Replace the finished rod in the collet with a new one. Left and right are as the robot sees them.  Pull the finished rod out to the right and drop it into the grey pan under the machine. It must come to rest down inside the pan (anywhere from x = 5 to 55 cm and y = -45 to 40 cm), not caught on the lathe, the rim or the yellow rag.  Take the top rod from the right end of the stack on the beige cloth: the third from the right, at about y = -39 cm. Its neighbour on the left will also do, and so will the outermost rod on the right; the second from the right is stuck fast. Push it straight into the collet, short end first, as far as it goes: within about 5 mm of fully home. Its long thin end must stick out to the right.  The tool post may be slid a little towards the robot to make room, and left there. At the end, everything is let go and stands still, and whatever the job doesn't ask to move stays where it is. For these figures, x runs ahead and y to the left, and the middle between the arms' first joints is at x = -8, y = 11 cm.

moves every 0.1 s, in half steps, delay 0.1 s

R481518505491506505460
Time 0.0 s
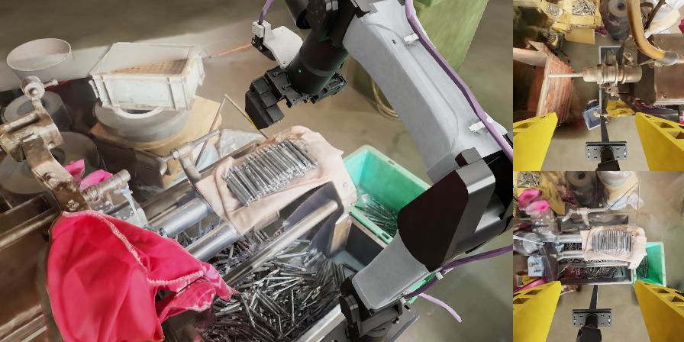C547 R512604382472589537580500560093 L373605271471589536578500562093

R461536510478512511460
R436552512464526519460
R416558512453536529462
R401558505447548537472
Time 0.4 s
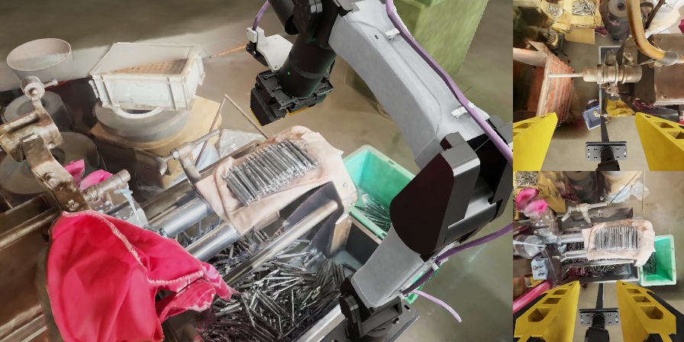C547 R507609383472592529584508554035 L373605271471589536578500562093

R395558500443556539491
R391560492437562536500
R389560487432564533500
R394562481429564527500
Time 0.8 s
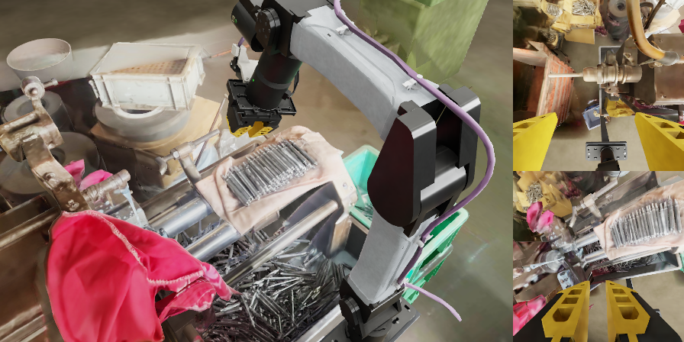C547 R493620383465593512592531525017 L373605271471589536578500562093

R396562475427566523500
R401562466425566516500
R403562460423564512500
R409562457421564505500
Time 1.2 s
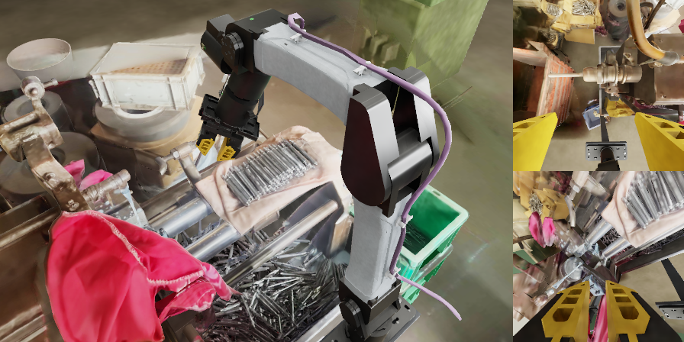C547 R479630381459591494591540485017 L373605271471589536578500562093

R414564451420562500500
R419566447420562494500
R423566440418560490500
R425564437420558487500
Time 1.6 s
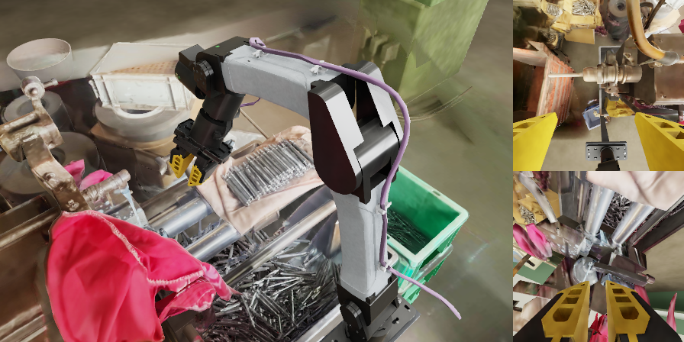C547 R466641375456587475581526448017 L373605271471589536578500562093

R426564432422556485500
R430560433438542488500
R434554436455530492500
R443540446470518496500
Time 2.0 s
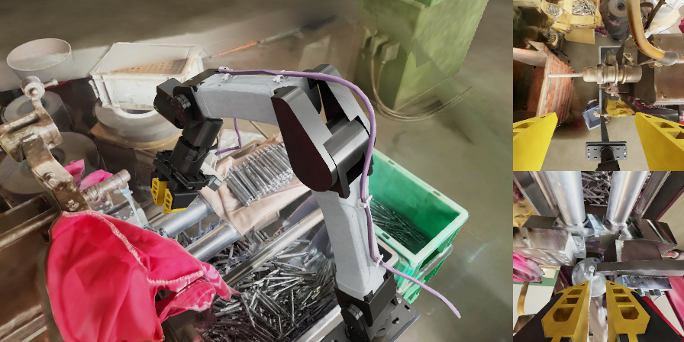C547 R456651367454580461567503426017 L373605271471589536578500562093

R451532455478512498500
R469520472483508499500
R485516480486506499500
R498500490490504500500
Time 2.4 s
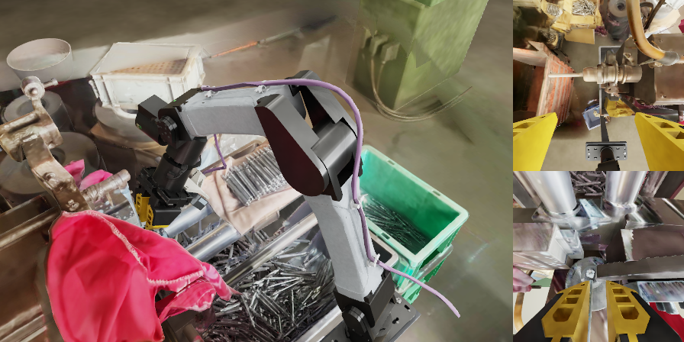C547 R449655362453578460564499423017 L373605271471589536578500562093

R505488494494502501500
R505488494
R505488491
R503488490
R503488490
R503488490
R503488490
R503488490
R502488491
R502488491
R502488494
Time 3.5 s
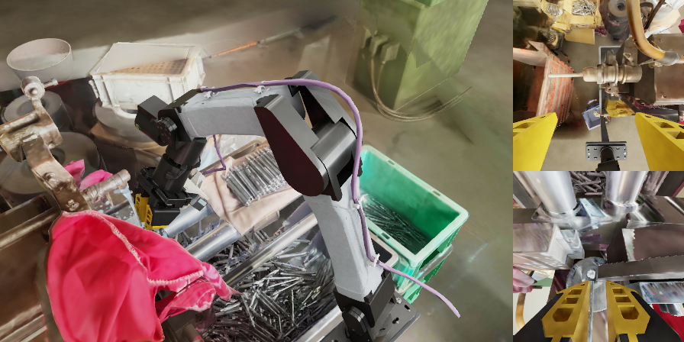C547 R449655362452578460563498422017 L373605271471589536578500562093

R502488494
R502488494
R501488493
R502488494
R502490494
R502490494
R502490494
R502490494
R504490495
R504490495
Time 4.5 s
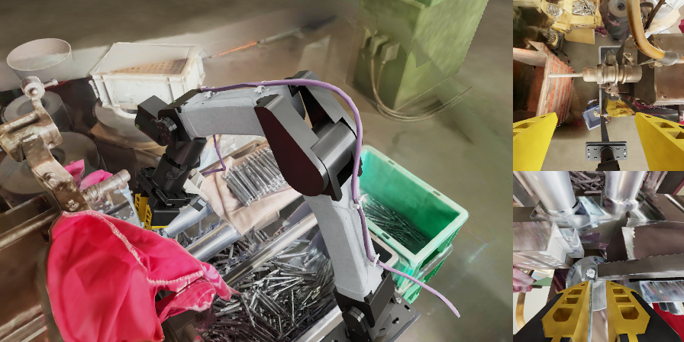C547 R449655362452578459563498422017 L373605271471589536578500562093

R504492495
R504496495
R504496495
R504496495
R504498495
R504498495
R505498497
R505498497
R505498497
R504498495
R504498495
R508498493501502498500
R510496490504502501500
R516498487
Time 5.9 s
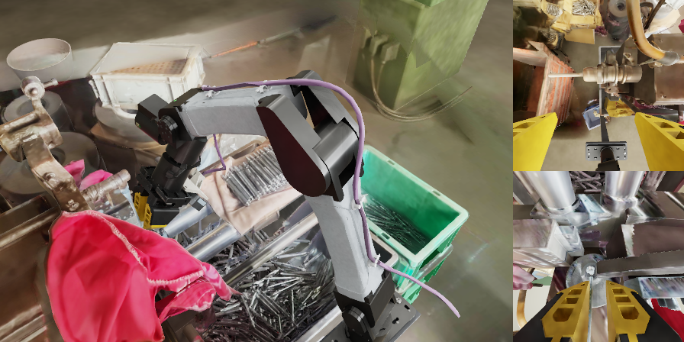C547 R449654361451577459563498422017 L373605271471589536578500562093

R513502490506502499500
R515508484501500496500
R523514472496500492500
R539520452485498483500
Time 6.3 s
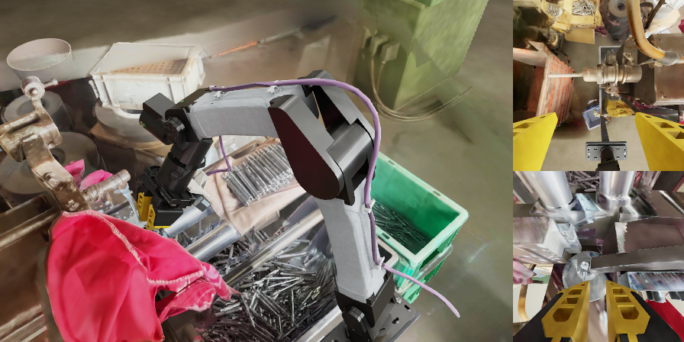C547 R451652360449577461562501421017 L373605271471589536578500562093

R554526430476496473500
R570530407465494464500
R585536389456492456500
R583538387457492458500
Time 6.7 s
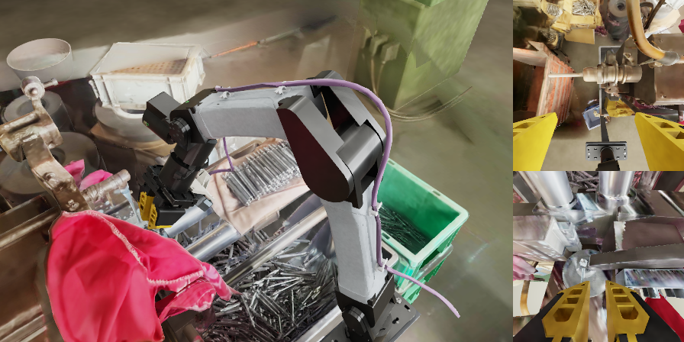C547 R452651359448577463561503421016 L373605271471589536578500562093

R581540391459490459500
R576540394460490460500
R572540401462490461500
R575540404462488459500
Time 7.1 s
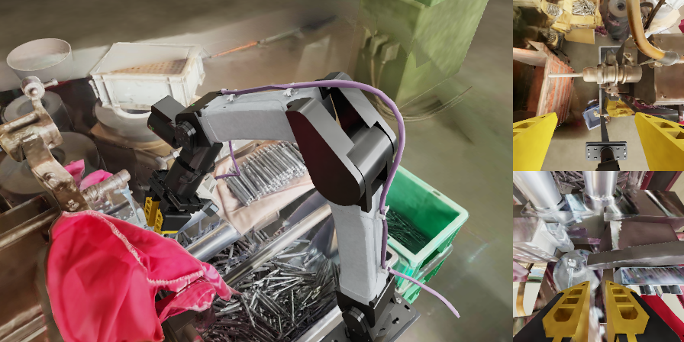C547 R455651356449577461561500421016 L373605271471589536578500562093

R584540403460488457500
R548542438468488469500
R510542475478490482500
R490538512484492487500
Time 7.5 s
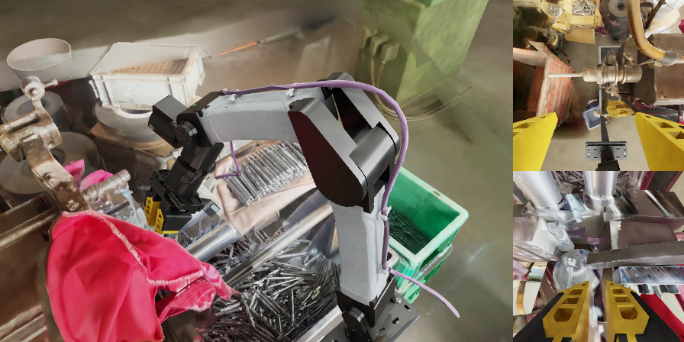C547 R455650356449577461561501421016 L373605271471589536578500562093

R470532550492494494500
R468532562497496495500
R471526561
R487522538
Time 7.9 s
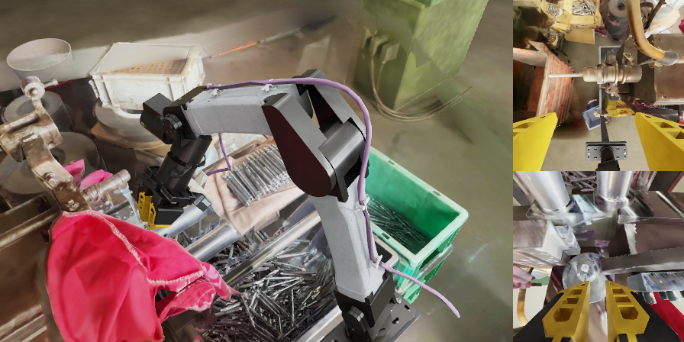C547 R450653362451576458562497422016 L373605271471589536578500562093

R496524517497496495500
R502520504498496496500
R502512504501498496500
R499512504
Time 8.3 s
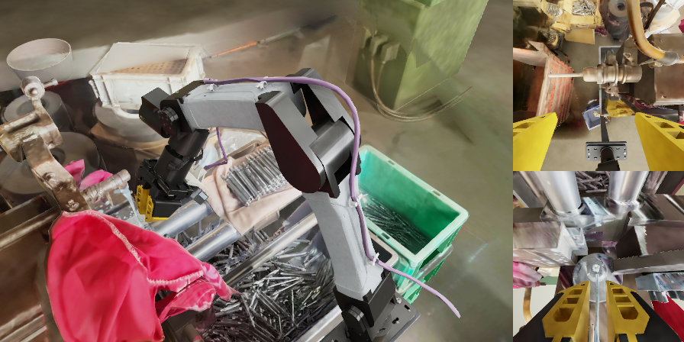C547 R449653365451576458563498422016 L373605271471589536578500562093

R499512504
R499512504
R501512506
R501512506
R501512506
R499512504
R501512506
R501512506
R499512504
R498512506
R498512506
R499512507
R501514506
R501516506
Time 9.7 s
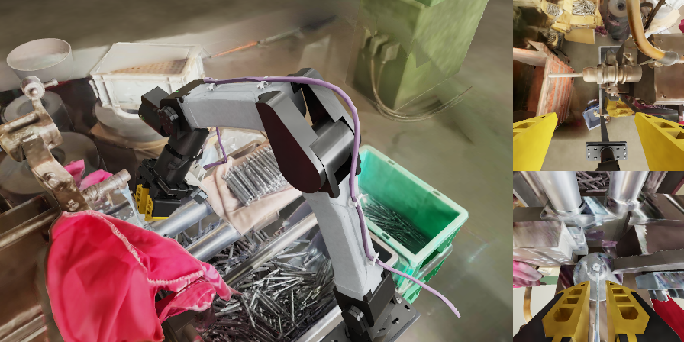C547 R449652365451576458563498422016 L373605271471589536578500562093

R500548503501500493500
R500580503502500488500
R497592500500500487500
R496598502500502487500
R487578494502502491500
R479560491505502494500
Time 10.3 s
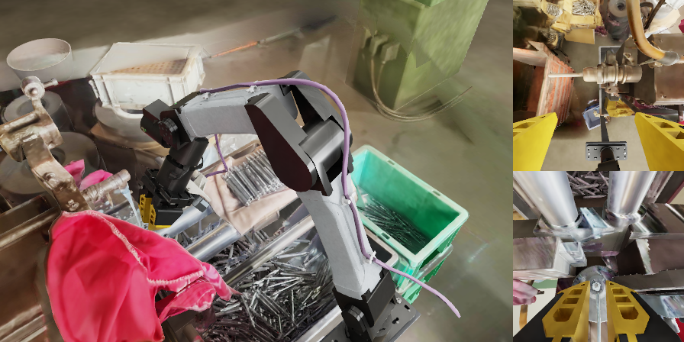C547 R449660365453577457562494422016 L373605271471589536578500562093

R482544493504502495500
R488540493
R490516490500500500500
R493492492499498504500
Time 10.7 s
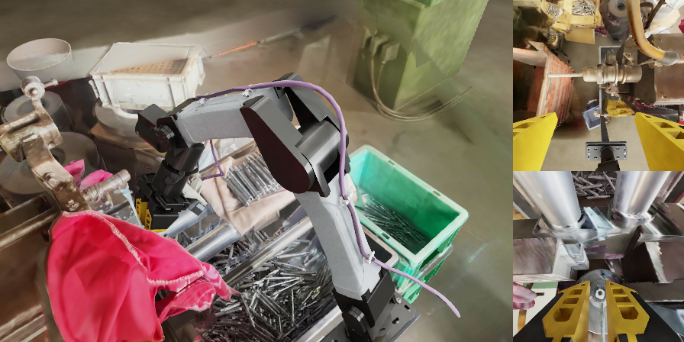C547 R447662365453578459562497422016 L373605271471589536578500562093

R495492493
R495494493
R495494493
R493494492
R493494492
R495494493
R496494492
R495494493
R495494493
R493494492
R493494492
R495494493
R495494493
R493494492499498502484
R495494493499498502484
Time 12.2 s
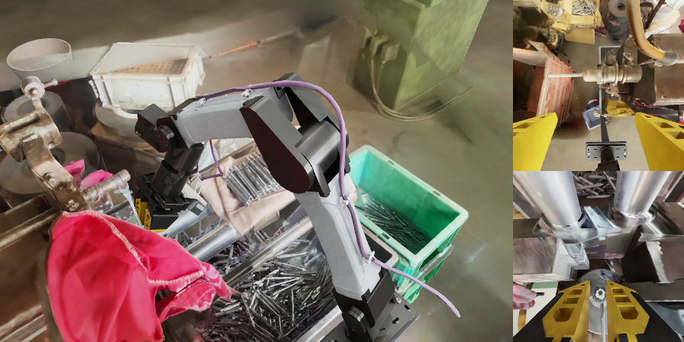C547 R447662364453578459562496422010 L373605271471589536578500562093

R494494495
R493494497
R493494497
R493494497
R493494497
R514496501501496506497
R535498508498494506497
R545490527501494508497
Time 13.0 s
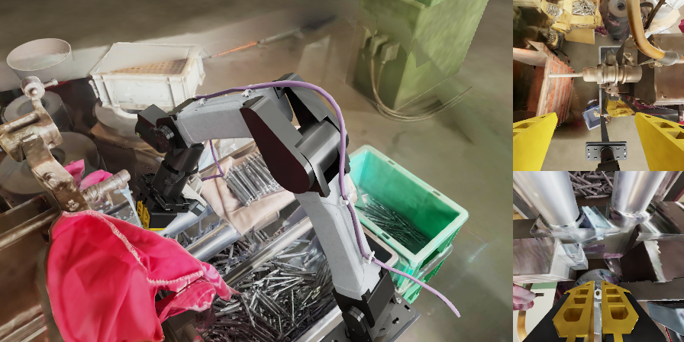C547 R447662364453578459562496422005 L373605271471589536578500562093

R554480544502494510497
R565480553502498507497
R567478551503498505497
R565480553510498498497
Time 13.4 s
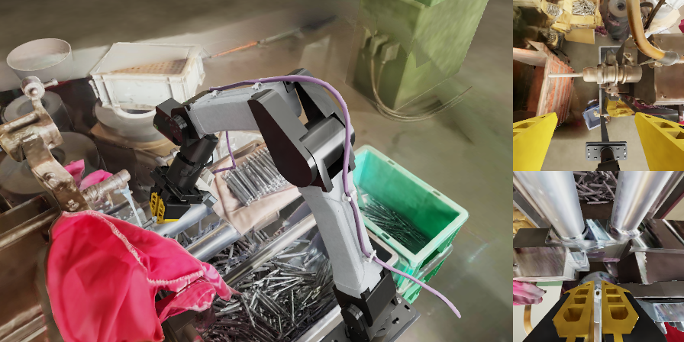C547 R454662370452577458564498423005 L373605271471589536578500562093

R565484553516498493497
R560488546526500475497
R560492541532504457497
R561490539541504446497
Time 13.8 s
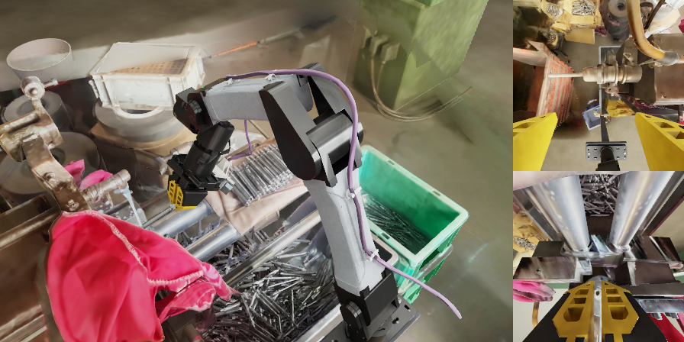C547 R461661377456581463564499423005 L373605271471589536578500562093

R565490540545504441497
R562492535538506446497
R559494532533508452497
R550496525523508465497
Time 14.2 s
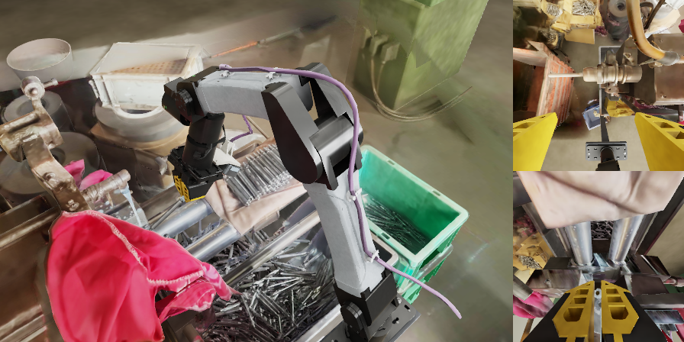C547 R466660382475594479565500424005 L373605271471589536578500562093

R539496519516508477497
R533500514508506483497
R530506511503504490497
R526506509503504490497
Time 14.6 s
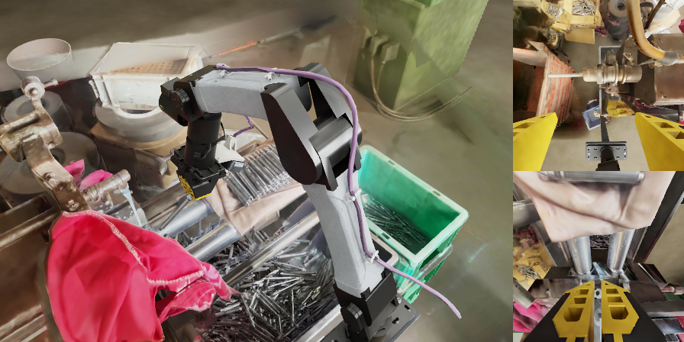C547 R469660383482597484564499423005 L373605271471589536578500562093

R525506507503504490497
R523506506503504490497
R525506507503504490497
R525506507503504490497
R523506506503504490497
R523506506503504490497
R523506506502504491497
R525506507503504490497
R525506507503504490497
R523506506503504490497
R525506507503504490497
R523506506502504491497
R525506507503504490514
R523506506503504490513
R523506506503504490510
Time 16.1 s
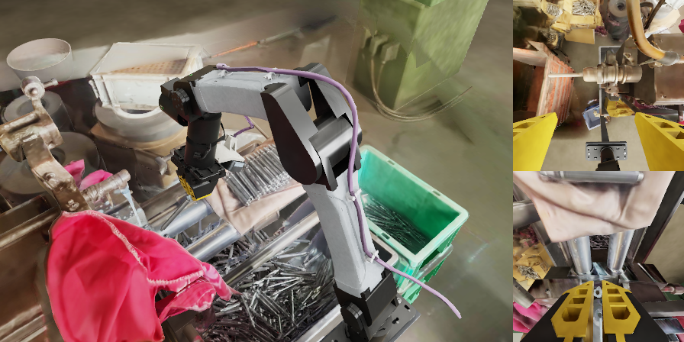C547 R469660383482597484564499423011 L373605271471589536578500562093

R523506506503504490500
R525506507503504490500
R525506507503504490500
R525506507503504490500
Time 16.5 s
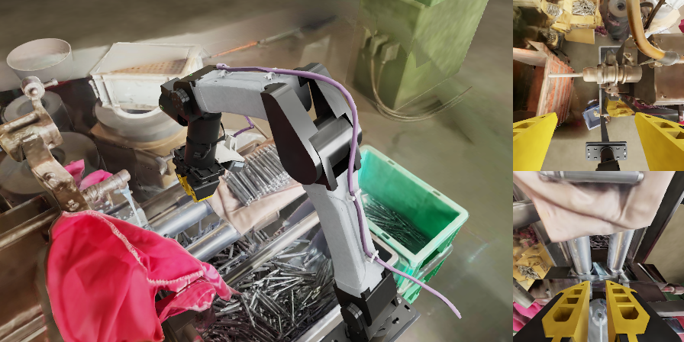C547 R469660383482597484564499423017 L373605271471589536578500562093

R523506506503504490500
R531514522506490487500
R538522536505478484500
R555518568514456480500
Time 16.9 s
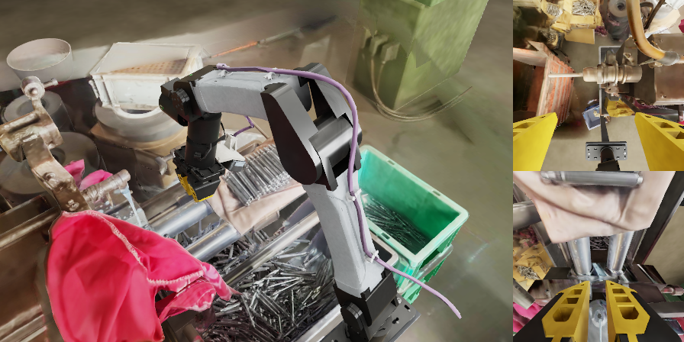C547 R470660384483597484565499424017 L373605271471589536578500562093

R571520596518440478500
R593522611518424471500
R605522611518412468500
R615522606515404463500
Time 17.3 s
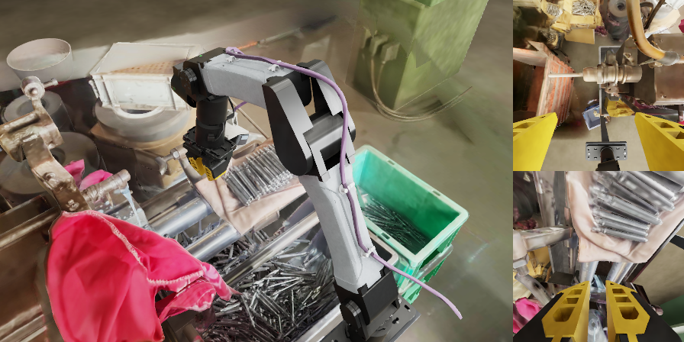C547 R476659399489599492583504444017 L373605271471589536578500562093

R623522599509400461500
R629526592502398456500
R634530588498398455500
R640536578491398454500
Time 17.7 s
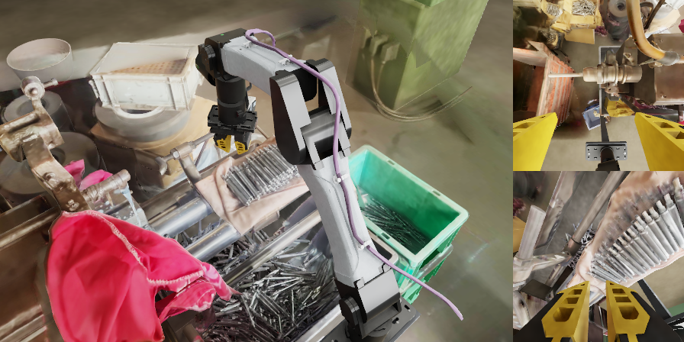C547 R490658416503600500599497485017 L373605271471589536578500562093

R643540575487400453500
R635540563482408455500
R623540551480416458500
R599536537481432464500
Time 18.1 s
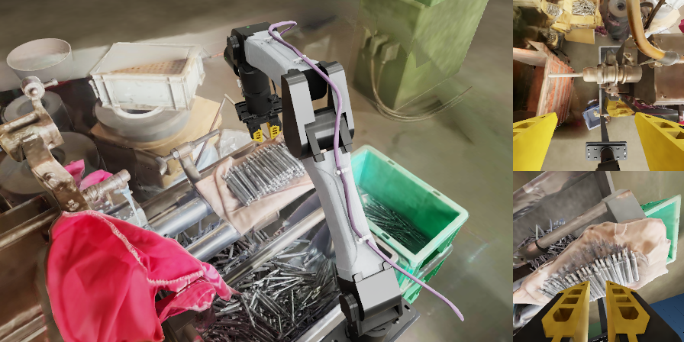C547 R508661428517598503594482528017 L373605271471589536578500562093

R579534526482446468500
R556530514486464476500
R539526506489478481500
R516514505496490492500
